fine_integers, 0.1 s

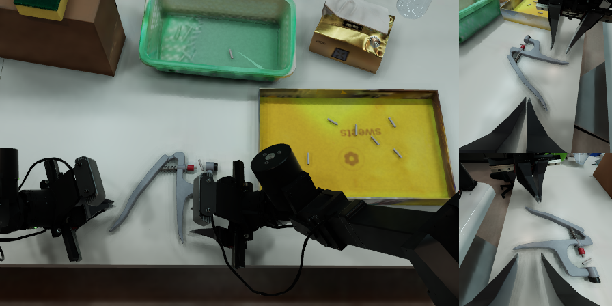R 233 38 29, 2 82 -57, 100 -2 1, 35. L 255 188 34, 26 -72 -64, -94 -33 -1, 0. Camera 3 3 850, 39 -2 -92, 0 -100 2
23335,3786,2858,-16592,-16298,-8749,3495,25535,18769,3405,20204,-14324,9506,0

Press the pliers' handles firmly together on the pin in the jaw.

23354,3958,2475,-16593,-16255,-8762,3500,25571,18693,2894,20214,-14326,9507,0
